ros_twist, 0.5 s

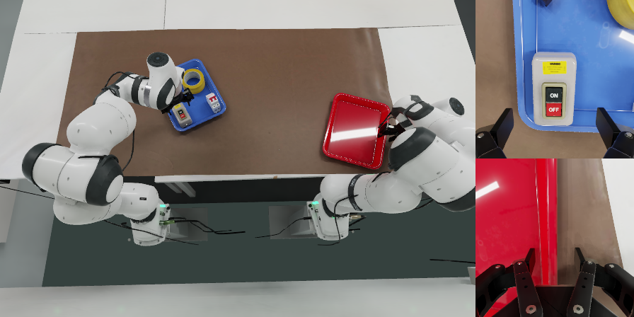R 287 -672 25, 7 19 -98, -32 -93 -21, 55. L 413 256 101, 0 1 -100, 47 -88 -1, 88. Camera -157 2 1181, 30 0 -96, -2 -100 -1

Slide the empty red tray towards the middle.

right_twist: {linear: {x: -0.001, y: 0.000, z: 0.000}, angular: {x: 0.00, y: 0.01, z: 0.00}}
right_gripper: {position: 0.000}
left_twist: {linear: {x: 0.000, y: 0.000, z: 0.000}, angular: {x: 0.00, y: 0.00, z: 0.00}}
left_gripper: {position: 0.088}
